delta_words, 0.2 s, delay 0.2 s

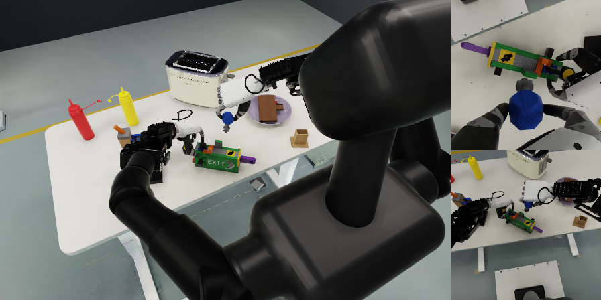R 8 608 662, -24 97 -9, -96 -25 -9, 35, tips -21 114 186, -22 169 203, -34 117 152, -55 123 145, -76 129 139. L -91 736 645, 44 89 -14, 31 0 95, 46, tips 20 124 171, 22 203 183, 30 145 130, 52 150 125, 74 154 119. Camera 811, 0 75 66, 100 0 0

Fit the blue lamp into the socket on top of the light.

R right 2 down 31 near 24 tipaway 17 ccw 20 tipright 4 close 35i500500500 L right 0 tipaway 0 close 46t500500500i500501500l500500500
